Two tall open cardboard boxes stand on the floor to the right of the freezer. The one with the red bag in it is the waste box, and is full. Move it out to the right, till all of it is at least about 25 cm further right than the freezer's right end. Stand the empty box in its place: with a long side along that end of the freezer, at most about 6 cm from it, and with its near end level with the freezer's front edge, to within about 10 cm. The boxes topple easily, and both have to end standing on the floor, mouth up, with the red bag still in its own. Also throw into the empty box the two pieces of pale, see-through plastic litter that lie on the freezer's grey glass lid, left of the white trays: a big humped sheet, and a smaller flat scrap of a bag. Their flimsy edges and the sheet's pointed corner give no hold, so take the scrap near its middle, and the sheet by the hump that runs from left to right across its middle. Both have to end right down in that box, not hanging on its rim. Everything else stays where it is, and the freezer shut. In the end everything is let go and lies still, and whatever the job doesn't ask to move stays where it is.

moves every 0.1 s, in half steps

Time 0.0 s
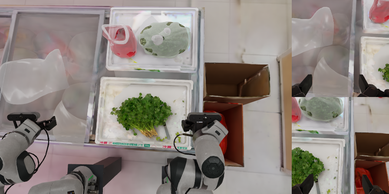C580 R540754268503587549600498498089e524708116 L359755269500588548600500500089e382707119

R511512494498500500500
R523524489496500501500
R553554475492500500500
R571572464488500499500
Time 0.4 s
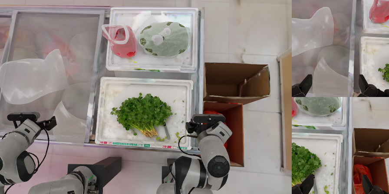C580 R547762264502589545600498498089e523708116 L359755269500588548600500500089e382707119

R585590457485502501493
R587588457485502501493
R589592458485500501492
R589592458485500501500
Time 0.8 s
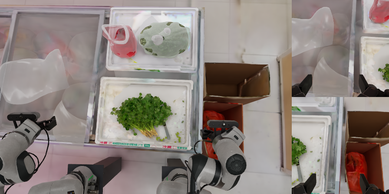C580 R565781254502594534600499497081e520703121 L359755269500588548600500500089e382707119

R589592458485500501494
R591590458484500499500
R591590458486502499494
R590590460485502501500
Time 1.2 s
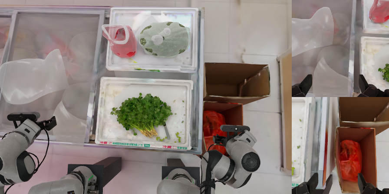C580 R583800245501597523600499496074e524692136 L359755269500588548600500500089e382707119

R589592458485500501495
R591590458484500501500e571454607
R588590462485500501494e575464616
R588590462485500501500
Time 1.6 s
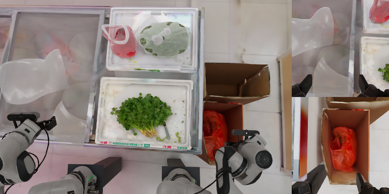C580 R601820235500599512600500495069e536683159 L359755269500588548600500500089e382707119

R584594463488500499494
R579596466488500499500
R574600471490500500500
R578610472490500500500e515574781
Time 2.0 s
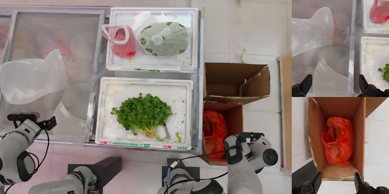C580 R612834229500600505600500495064e543684192 L359755269500588548600500500089e382707119

R590640460490500498500e557606758
R580674460492500500500e599632722
R562692468e628644667
R550688476e637642605
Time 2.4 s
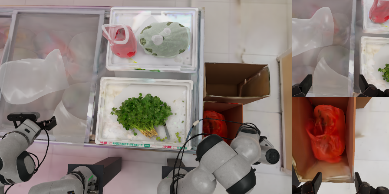C580 R625861221500600498600500495064e555701224 L359755269500588548600500500089e382707119

R542648487e615614547
R540596503
R522560505
R513550495
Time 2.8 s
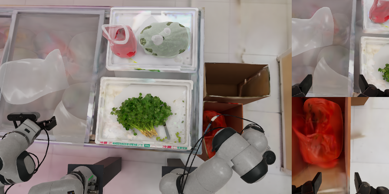C580 R631881219500600500600500495064e571719230 L359755269500588548600500500089e382707119

R508520500
R505502505
hold
hold
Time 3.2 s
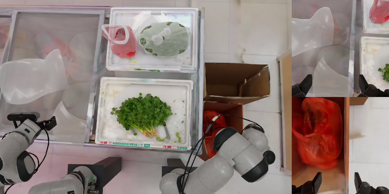C580 R632882219500600500600500495064e573721231 L359755269500588548600500500089e382707119

hold
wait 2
R506514499498500500495
R512530501498500500495
R523560499500500500489
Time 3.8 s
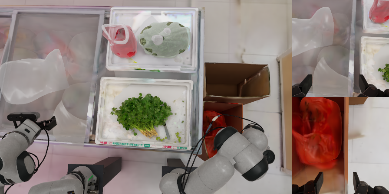C580 R633886220500600500600500495059e575725231 L359755269500588548600500500089e382707119

R529578500500500500494
R525580499500500500485
R514574501500500500491
R505566503500500500483
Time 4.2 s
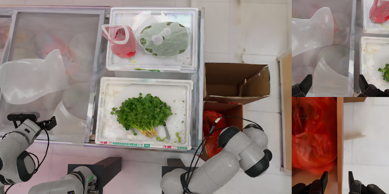C580 R636902219499600500600501495042e582738232 L359755269500588548600500500089e382707119

R506562501500500498491
R506546501500500498489
R503530503
R503508503500500500467
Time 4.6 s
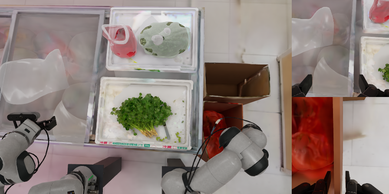C580 R637910219500600500600500495030e585746231 L359755269500588548600500500089e382707119

R502498502500500500469e506498493
R500498500500500500471e506496493
R500498498500500500482
R498502498500500502491
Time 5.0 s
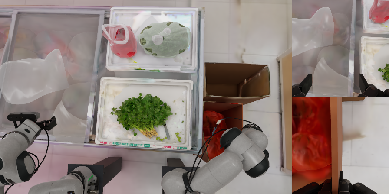C580 R637909219501600500600499495008e585745230 L359755269500588548600500500089e382707119

R498500500500500502492
R498500500500500502491
R497500495
R497498493
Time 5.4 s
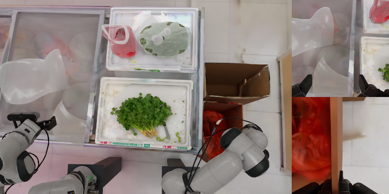C580 R637909219500600500600500495008e585745230 L359755269500588548600500500089e382707119

R496492483498500498491
R495488474499500496491
R499482459499502494491
R508478455502502492491
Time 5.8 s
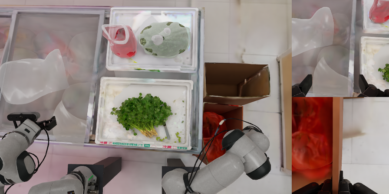C580 R635909214502600499600498494008e587744227 L359755269500588548600500500089e382707119

R520474445500502492491
R527472442500502492491
R537476442500502492491
R543480444499502494491
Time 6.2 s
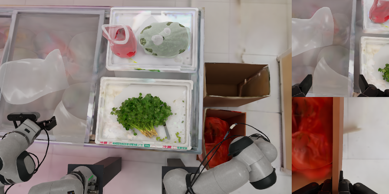C580 R639906202505600499600495492008e592741219 L359755269500588548600500500089e382707119

R551486442
R555486442500502498491e517500471
R558488441
R558490439500504498491
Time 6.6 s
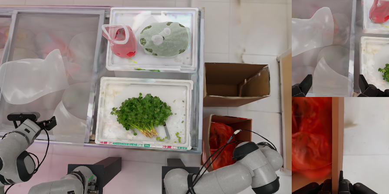C580 R648905190505600500599495491008e595743214 L359755269500588548600500500089e382707119

R561490437
R560488441
R560488441498502498491
R561488435
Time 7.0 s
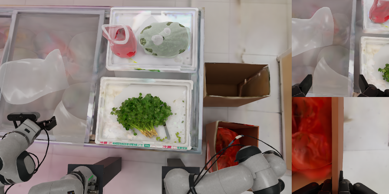C580 R657905178505600499599495489008e598746209 L359755269500588548600500500089e382707119

R563488436499504496491
R561488437
R561490437
R561488437500502500491
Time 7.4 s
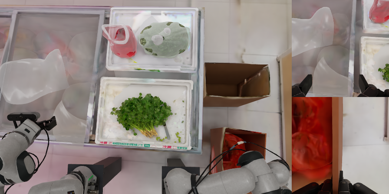C580 R667905166506600499599494488008e601751203 L359755269500588548600500500089e382707119

R561488435
R561488435500502498491
R562490440
R564490442498502500491
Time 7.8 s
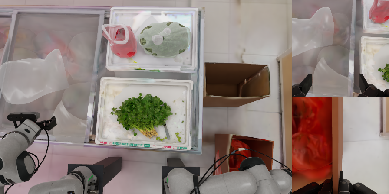C580 R677905154506600500599494486008e603757196 L359755269500588548600500500089e382707119

R566492451500502502491
R567494455e508540455
R564498461502502502492
R564500461499502504491
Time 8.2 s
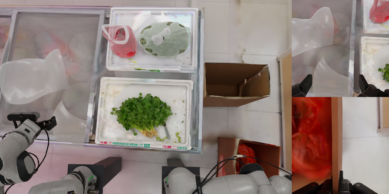C580 R688907146503600500599497485008e605766188 L359755269500588548600500500089e382707119

R557500471
R551498480500500502491
R541496482500500502491
R535494481
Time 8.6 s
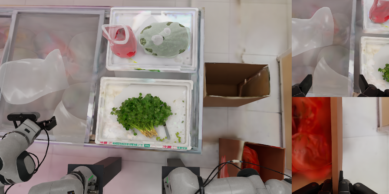C580 R695908143500600500599500485008e604775181 L359755269500588548600500500089e382707119

R526496485500502500491e496522462
R518496492e496512471
R512496492
R510496494
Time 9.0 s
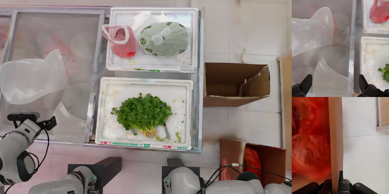C580 R697908142499600501599501484008e604778177 L359755269500588548600500500089e382707119

R507496495
R507496495
R507496495
R507496495
R507496497
R505496497
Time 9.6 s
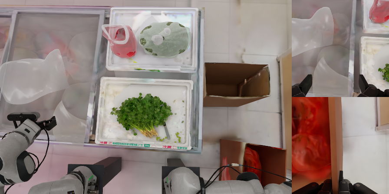C580 R698908141500600500599500484008e603778177 L359755269500588548600500500089e382707119

R502496498
hold
hold
hold
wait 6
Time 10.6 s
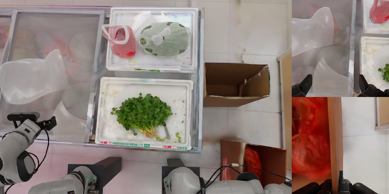C580 R698908141500600500599500484008e604778177 L359755269500588548600500500089e382707119

R500494502500500502540
R500490502500500502540
R500474502500500500540
R485480503502500502540
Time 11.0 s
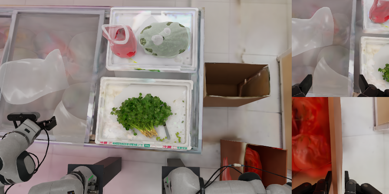C580 R700902141500600500599500484032e604773178 L359755269500588548600500500089e382707119

R485470503500498502534
R490456506500498500525
R488438508500500500516e503426515
R486432509502502502507e501420515
